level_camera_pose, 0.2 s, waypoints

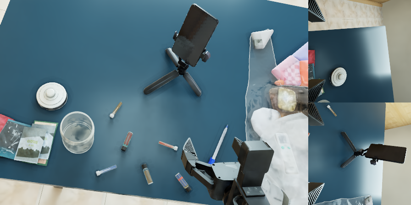R 237 688 225, -7 58 81, 100 3 6, 103. L -308 698 279, 28 60 75, 94 0 -35, 103. Camera 868, 14 90 40, 99 -16 0
R559672306493558581600503506103 L423674320528560575594500465103

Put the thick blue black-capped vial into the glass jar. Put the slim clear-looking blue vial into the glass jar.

R559673306492559581600503508063 L425674319532559574590505457063
